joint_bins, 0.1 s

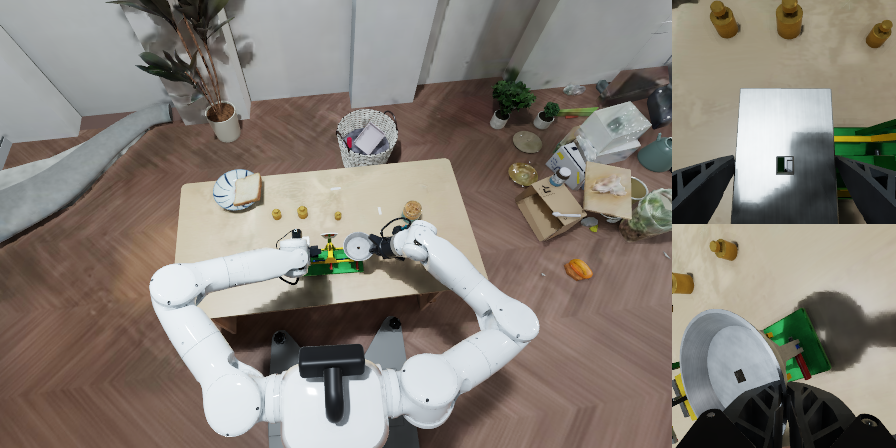R joints -28 -27 19 -104 165 23 -56, 443 -154 150, 24 44 -87, -42 -76 -50, 3. L joints -11 -53 27 -108 -150 6 62, 462 98 141, 43 1 -90, 3 -100 0, 68. Camera 1 -6 1289, 44 -2 -90, -5 -100 0

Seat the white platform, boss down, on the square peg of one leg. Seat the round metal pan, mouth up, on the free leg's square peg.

123 127 135 128 127 129 125 0 129 127 128 128 129 127 128 88
